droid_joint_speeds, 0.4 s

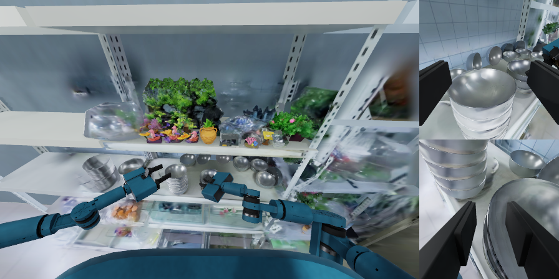R joints 139 -85 10 98 13 -55 -142, 493 34 117, 54 63 -56, 80 -59 11, 27. L joints -101 -38 157 -123 68 23 -102, 483 224 220, 71 -69 -14, -70 -72 1, 71. Torso joints 413. Base. Camera 58 1 715, 81 0 -58, 1 -100 0

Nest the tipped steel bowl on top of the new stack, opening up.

[0.08, 0.01, 0.06, 0.21, 0.06, -0.17, 0.00, 0.54, 0.00, 0.00, 0.00, 0.00, 0.00, 0.00, 0.00, 0.00, 0.000, 0.000, 0.000, 0.000]
